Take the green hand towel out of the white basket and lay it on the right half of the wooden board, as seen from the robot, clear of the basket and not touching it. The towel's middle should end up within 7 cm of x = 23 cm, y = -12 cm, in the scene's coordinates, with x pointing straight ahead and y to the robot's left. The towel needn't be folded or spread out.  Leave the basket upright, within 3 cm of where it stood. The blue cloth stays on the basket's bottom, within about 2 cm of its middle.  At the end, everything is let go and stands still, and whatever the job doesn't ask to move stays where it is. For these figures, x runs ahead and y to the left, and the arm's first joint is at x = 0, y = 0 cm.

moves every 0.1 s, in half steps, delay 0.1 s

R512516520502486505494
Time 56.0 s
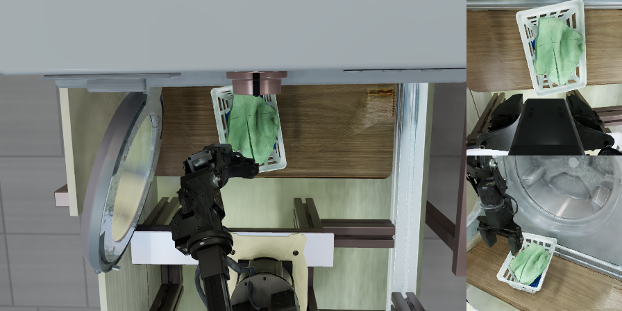C602 R487673213510599494401510501056

R520528535506478514494
R519524528505486512500
R513522523505494507500
R507524522505492507500
R506526519503494506500
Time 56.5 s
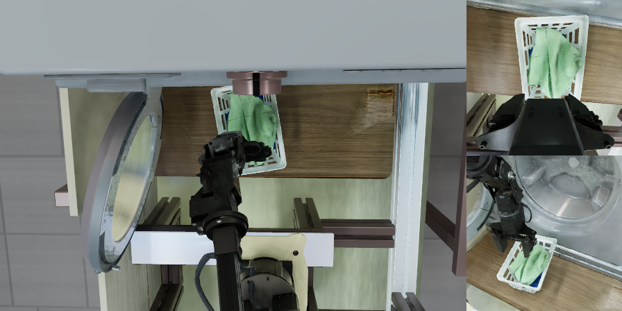C602 R491678217506600495401506485051

R505520516503496506500
R503516515505496507500
R502514514505498507500
R502512513504500505500
R502510513504500505500
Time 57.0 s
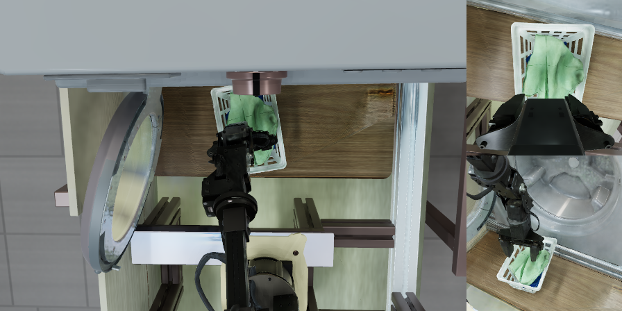C602 R492684219503600495402502479051

R502510514504498505500
R502508514504500505500
R499504511
R498500508
R497498505
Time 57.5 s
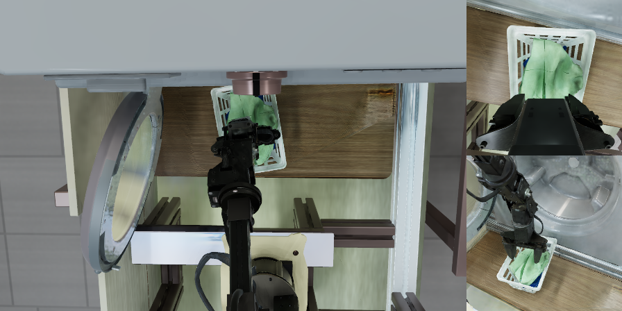C602 R493686221502600495403500476051

R497498505
R498498508
R498498508
R498498504
hold
hold
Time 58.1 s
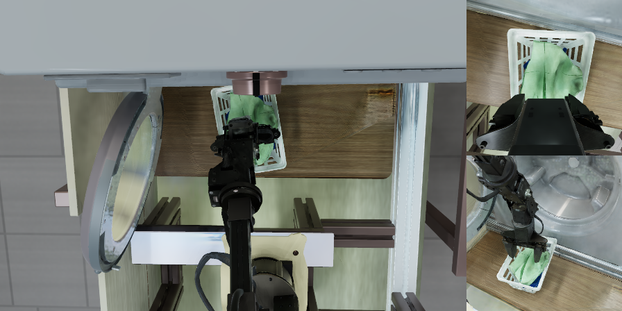C602 R493686221501600496403500478051

hold
R501504503
R502510501
R504514502
R504518500
R504516500
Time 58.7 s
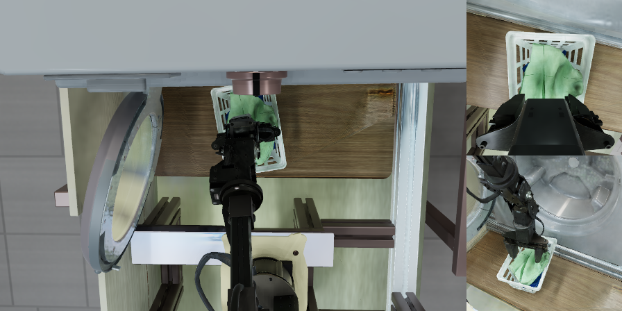C602 R493688222500600498403500477051

R503516499
R501516498
R501518498
R501518498
R501516498
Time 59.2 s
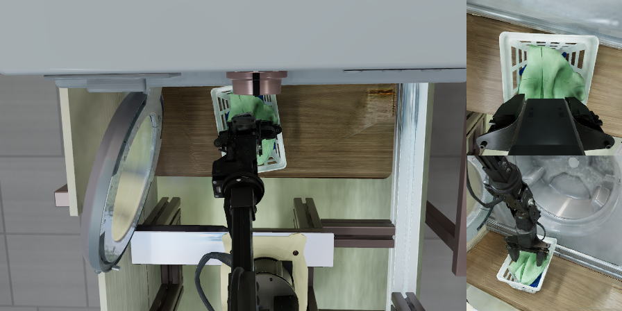C602 R494691222500600498403500478051

R499514497
R500516496
R501518498
R500518496
R500518496498502499500
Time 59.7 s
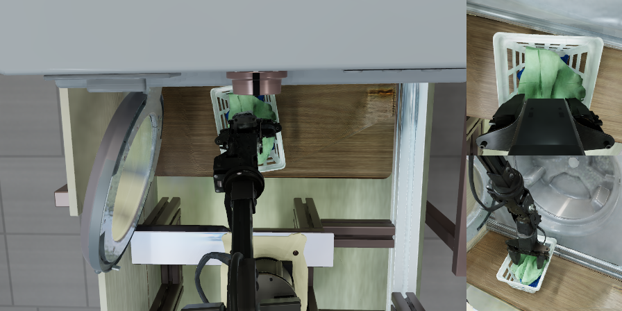C602 R493694223500600498403499477050

R500500500500500500500
R500500500
R501504498
R499504497
R499504497498502499460
R501504498498502499460
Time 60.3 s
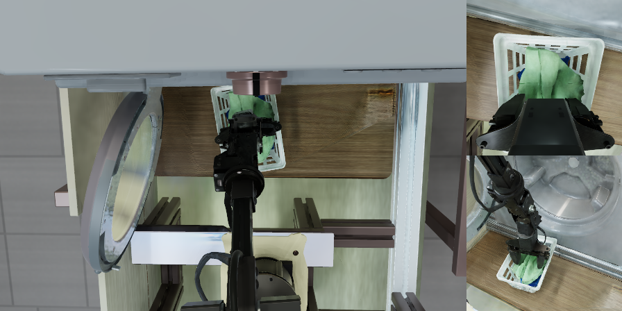C602 R493694223500600499403500477038

R500504496498500499462
R499502497500500500480
R501502498500500500481
R501502498498500499481
hold
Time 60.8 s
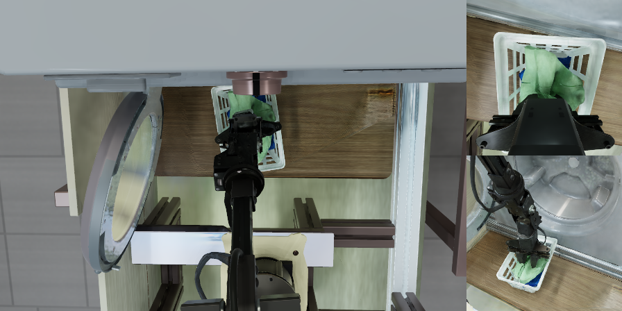C602 R493694223500600499403500477019

hold
hold
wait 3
R498468504
R499434506
R511408510
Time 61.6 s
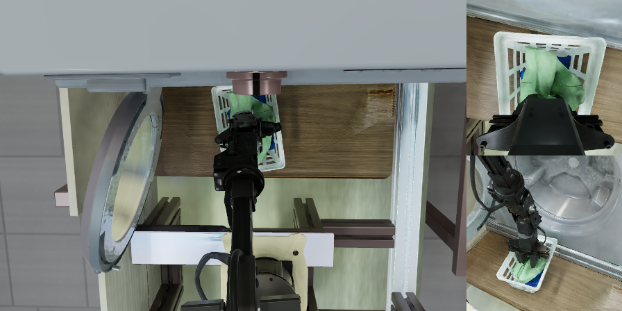C602 R493692223500600497402499479019

R523398517506498501490
R519434512506500501490
R509472509
R502494501
R502496501
